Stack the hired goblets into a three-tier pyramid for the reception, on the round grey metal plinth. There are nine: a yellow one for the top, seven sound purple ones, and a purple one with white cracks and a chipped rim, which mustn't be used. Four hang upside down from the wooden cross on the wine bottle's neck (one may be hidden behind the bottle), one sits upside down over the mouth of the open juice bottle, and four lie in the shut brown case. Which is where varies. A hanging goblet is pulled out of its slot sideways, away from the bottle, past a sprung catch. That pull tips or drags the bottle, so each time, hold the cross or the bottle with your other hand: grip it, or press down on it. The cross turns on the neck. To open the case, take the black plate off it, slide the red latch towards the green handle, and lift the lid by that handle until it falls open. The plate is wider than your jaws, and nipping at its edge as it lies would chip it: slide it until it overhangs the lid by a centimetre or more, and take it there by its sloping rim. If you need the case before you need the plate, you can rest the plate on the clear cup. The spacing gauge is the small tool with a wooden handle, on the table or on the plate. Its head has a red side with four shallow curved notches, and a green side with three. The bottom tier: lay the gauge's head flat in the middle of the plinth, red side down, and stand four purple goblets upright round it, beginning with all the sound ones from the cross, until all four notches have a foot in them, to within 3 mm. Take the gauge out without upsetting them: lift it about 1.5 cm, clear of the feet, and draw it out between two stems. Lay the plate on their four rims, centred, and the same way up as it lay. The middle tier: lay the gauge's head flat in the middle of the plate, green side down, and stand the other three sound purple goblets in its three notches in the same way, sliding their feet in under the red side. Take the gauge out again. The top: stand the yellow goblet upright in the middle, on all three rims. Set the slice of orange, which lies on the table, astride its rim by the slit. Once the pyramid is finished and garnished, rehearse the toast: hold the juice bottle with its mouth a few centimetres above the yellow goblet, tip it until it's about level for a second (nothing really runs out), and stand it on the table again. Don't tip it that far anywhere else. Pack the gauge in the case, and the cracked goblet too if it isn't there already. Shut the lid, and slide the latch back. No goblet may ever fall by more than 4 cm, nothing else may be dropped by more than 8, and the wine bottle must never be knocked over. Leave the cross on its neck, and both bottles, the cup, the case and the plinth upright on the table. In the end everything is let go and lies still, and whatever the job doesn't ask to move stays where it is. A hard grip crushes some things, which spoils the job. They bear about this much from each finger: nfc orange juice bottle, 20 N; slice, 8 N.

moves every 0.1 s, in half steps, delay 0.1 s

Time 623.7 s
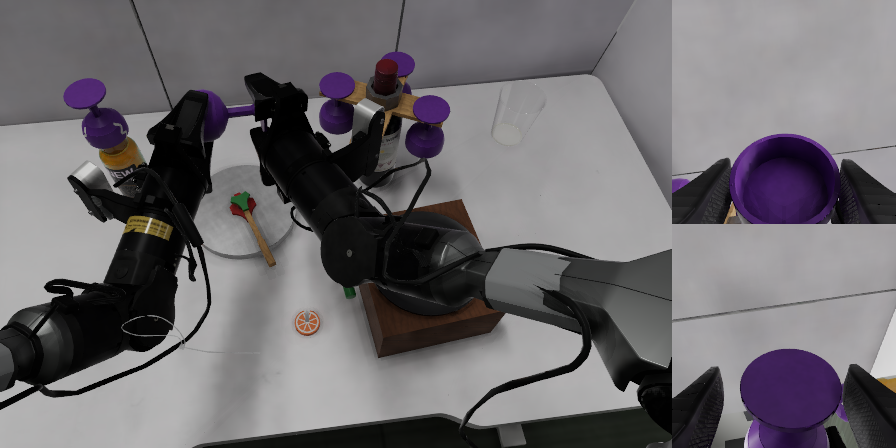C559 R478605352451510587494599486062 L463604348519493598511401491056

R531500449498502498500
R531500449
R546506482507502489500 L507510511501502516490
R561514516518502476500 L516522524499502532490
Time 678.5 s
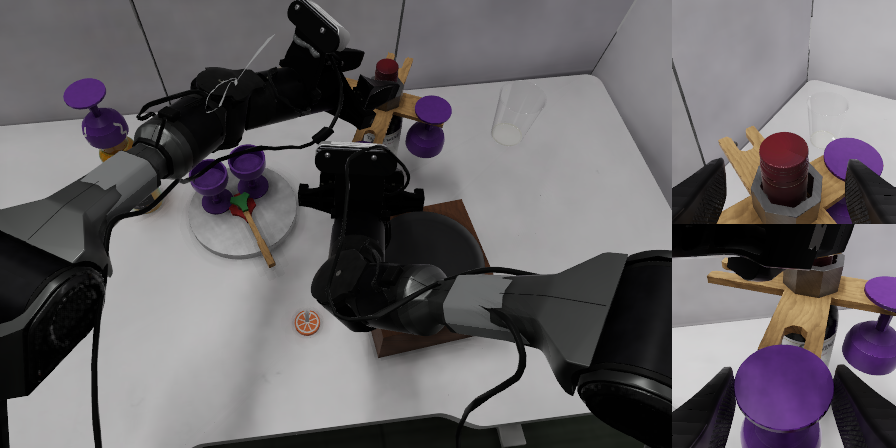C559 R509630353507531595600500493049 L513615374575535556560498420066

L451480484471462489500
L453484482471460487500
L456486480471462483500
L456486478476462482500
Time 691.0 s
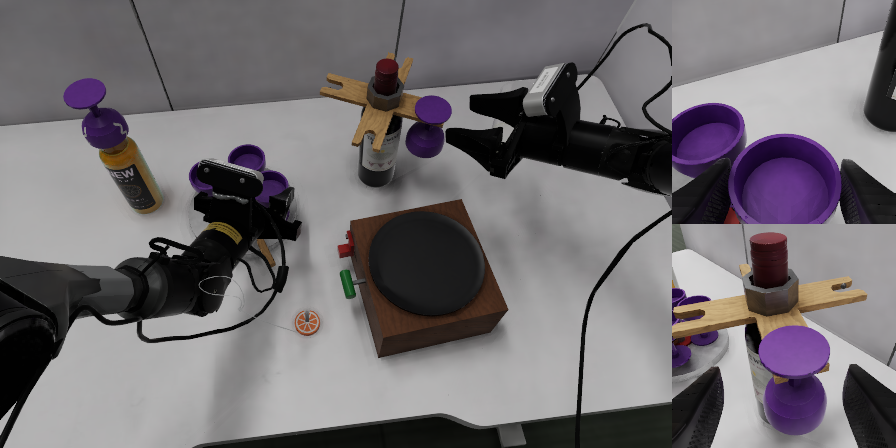C559 R541626365419528552555503584062 L477651356530543585594500467056

R506504505 L498504500
R504500502
hold
hold
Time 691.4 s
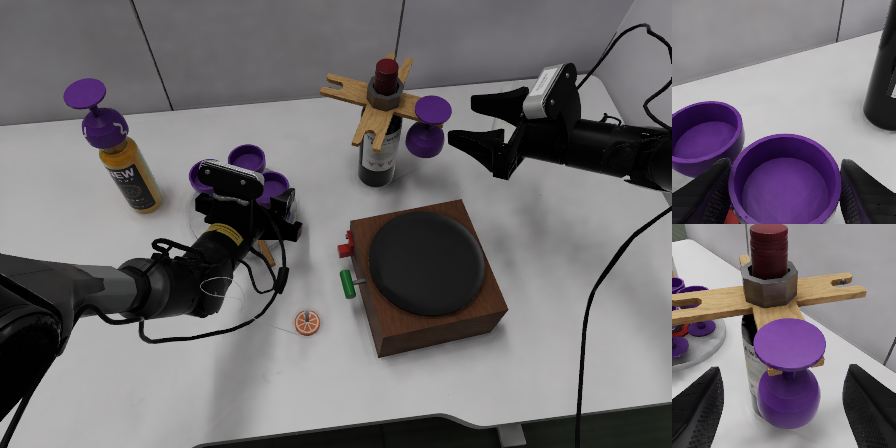C559 R541627365419529551553500585062 L478652356530543585594500467056

hold
hold
hold
hold
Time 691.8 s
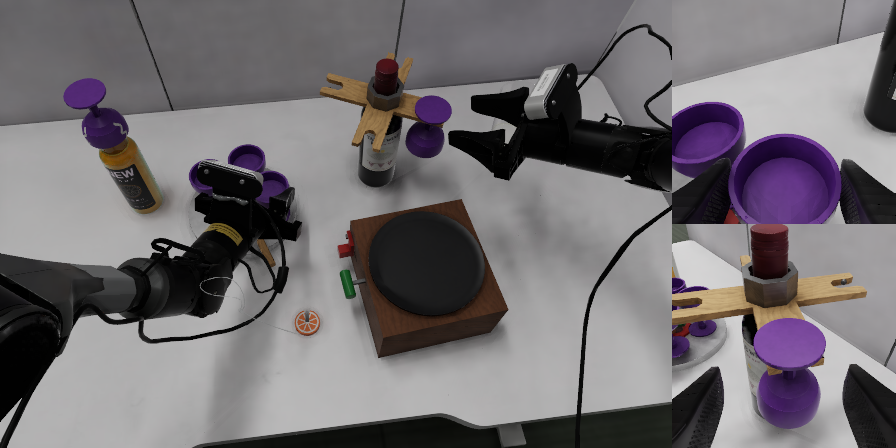C559 R541627365418529550553500585062 L477652356530543585594500467056

hold
L498504500
L494506501
L492508501
L492510501
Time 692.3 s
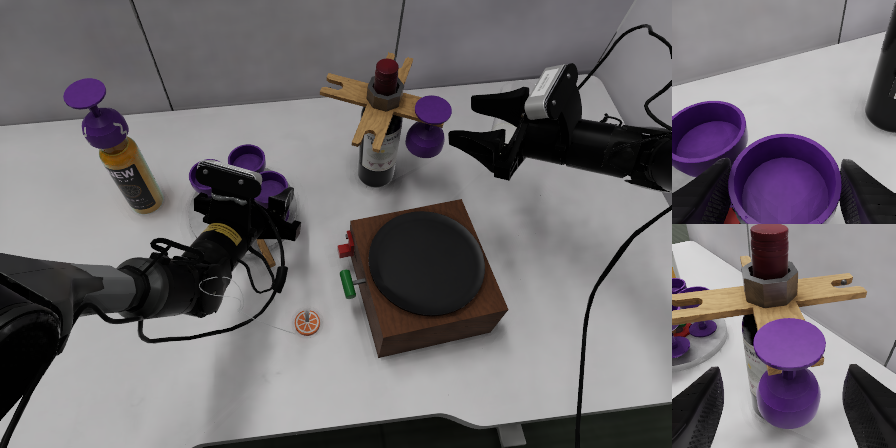C559 R541627365418528550552500585062 L477652356530543585595499467056

L492510501
L492508501502500502490
L494506501
hold
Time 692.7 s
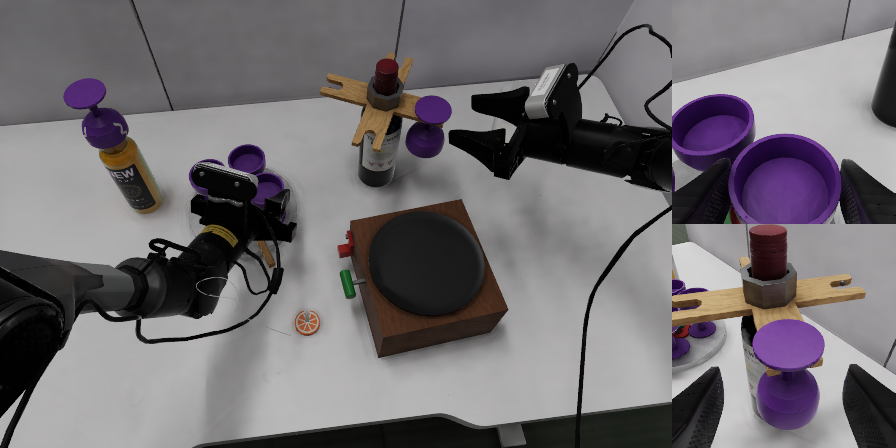C559 R542626365418528550553500585062 L475653357529543585595500468056

hold
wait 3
L498502502
L496502502
L494502503
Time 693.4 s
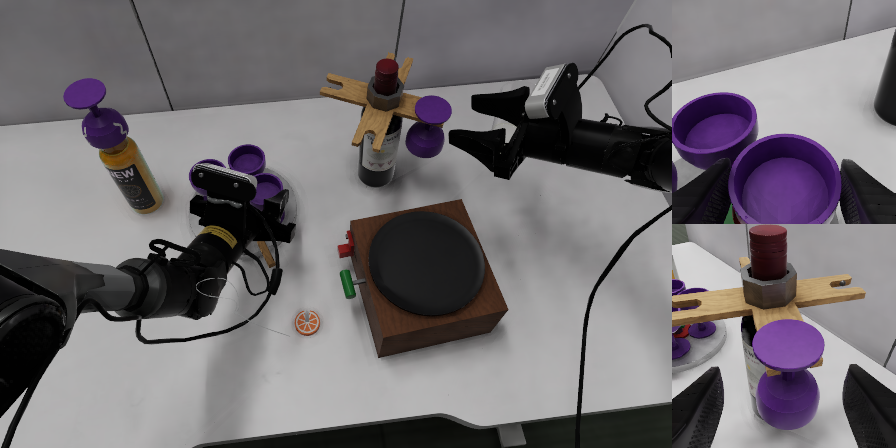C559 R542626365418528551553500585062 L475654357529543586595500468056

L496502502
L498504500
L500504500
L498506500
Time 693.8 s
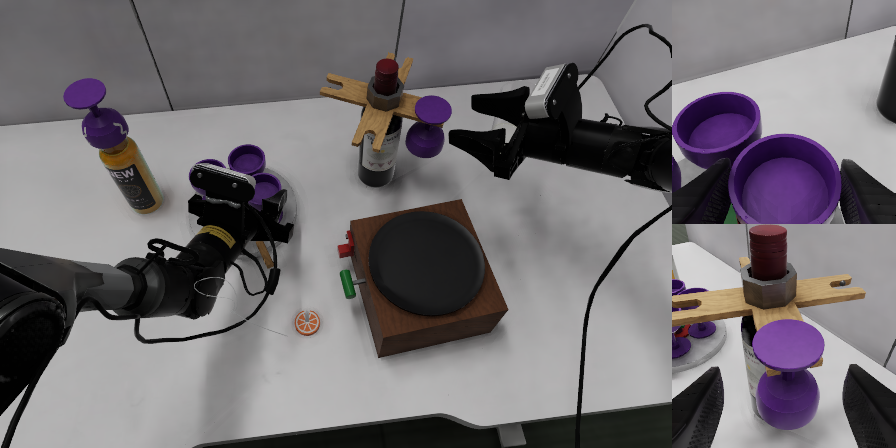C559 R542626365418528551553500585062 L474654357529542586594501467056

L498504500
hold
L498504500
L498504498
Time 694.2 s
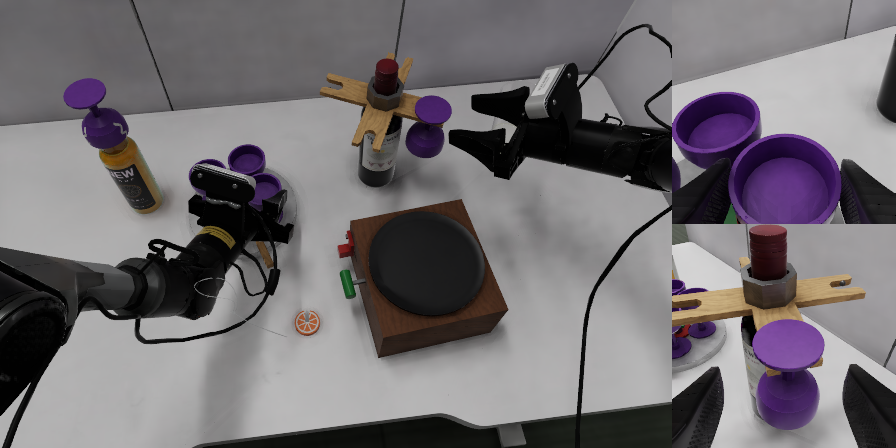C559 R542626365418528551553500585062 L474654357529542586594501467056

hold
hold
hold
hold
L500502500498500500516
